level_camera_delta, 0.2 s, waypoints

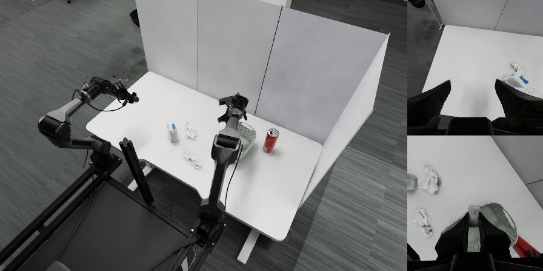R 126 1001 859, -13 94 31, 93 0 37, 17. L -372 901 935, 26 82 52, 91 -2 -41, 89. Camera 1149, 0 79 61, 100 0 0

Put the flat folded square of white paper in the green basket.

R528512476500499501483 L500500500500500500501
